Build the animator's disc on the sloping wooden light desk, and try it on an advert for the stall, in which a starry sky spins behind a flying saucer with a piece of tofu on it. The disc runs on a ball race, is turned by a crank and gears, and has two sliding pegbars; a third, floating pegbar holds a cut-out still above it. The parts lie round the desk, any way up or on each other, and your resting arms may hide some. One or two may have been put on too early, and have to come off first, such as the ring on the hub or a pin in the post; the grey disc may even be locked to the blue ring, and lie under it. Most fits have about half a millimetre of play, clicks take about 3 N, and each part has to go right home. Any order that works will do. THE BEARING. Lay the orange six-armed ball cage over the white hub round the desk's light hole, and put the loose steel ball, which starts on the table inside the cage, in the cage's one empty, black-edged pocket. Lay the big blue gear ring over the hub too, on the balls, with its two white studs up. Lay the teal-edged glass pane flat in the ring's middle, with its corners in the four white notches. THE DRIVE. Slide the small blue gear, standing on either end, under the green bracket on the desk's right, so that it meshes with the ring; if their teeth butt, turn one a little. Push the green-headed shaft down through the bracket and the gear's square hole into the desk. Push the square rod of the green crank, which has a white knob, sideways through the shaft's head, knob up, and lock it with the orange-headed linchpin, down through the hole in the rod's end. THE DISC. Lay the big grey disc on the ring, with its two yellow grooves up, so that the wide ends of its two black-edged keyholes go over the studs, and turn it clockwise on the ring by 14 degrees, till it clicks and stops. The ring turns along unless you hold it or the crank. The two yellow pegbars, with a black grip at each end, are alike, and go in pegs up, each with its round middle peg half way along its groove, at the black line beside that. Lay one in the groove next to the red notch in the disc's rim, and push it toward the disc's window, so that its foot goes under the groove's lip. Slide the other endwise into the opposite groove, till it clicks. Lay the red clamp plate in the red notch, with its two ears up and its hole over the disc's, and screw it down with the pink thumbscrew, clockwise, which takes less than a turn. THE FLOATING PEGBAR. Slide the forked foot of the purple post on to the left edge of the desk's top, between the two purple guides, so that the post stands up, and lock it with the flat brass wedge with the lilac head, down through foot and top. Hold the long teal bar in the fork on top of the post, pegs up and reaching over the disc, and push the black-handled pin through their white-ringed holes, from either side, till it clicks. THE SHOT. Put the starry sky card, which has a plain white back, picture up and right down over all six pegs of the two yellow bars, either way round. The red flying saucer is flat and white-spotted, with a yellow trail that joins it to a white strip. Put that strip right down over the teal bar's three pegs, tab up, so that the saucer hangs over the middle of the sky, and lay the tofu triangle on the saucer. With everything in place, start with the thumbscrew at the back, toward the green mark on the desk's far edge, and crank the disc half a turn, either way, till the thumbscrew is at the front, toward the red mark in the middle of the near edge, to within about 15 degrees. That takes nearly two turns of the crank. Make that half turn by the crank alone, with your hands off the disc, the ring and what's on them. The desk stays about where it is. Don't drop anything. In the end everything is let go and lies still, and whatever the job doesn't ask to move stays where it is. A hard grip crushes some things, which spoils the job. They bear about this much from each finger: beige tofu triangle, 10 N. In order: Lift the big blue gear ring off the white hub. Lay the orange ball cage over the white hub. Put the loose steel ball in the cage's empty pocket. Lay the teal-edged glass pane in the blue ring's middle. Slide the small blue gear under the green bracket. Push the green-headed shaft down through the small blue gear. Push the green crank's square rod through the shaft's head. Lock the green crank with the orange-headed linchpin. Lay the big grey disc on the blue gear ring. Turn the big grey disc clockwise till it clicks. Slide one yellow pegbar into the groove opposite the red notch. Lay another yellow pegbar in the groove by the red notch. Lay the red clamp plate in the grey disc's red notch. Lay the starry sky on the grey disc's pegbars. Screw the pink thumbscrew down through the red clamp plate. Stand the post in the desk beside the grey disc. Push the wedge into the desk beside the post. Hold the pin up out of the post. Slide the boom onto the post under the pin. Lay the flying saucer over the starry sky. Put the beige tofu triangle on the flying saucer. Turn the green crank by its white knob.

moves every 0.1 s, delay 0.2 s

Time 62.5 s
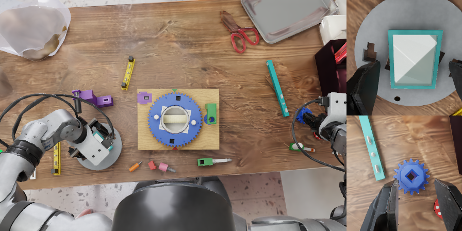C576 R603672292508583555599498489037e587616228 L448679272515598487431501428075e429608241

L500503499
L500502499
L500502499
L500502499
